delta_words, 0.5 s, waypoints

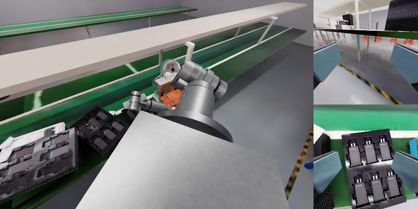R -162 636 529, -21 87 45, 84 -7 54, 82. L -447 808 -306, -92 2 39, 39 -1 92, 82. Base. Head -67 50. Camera 784, 1 76 65, 100 -1 0

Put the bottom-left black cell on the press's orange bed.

R right 39 down 68 near 63 tipaway 11 ccw 5 tipleft 10 L right 0 tipaway 0 E501500
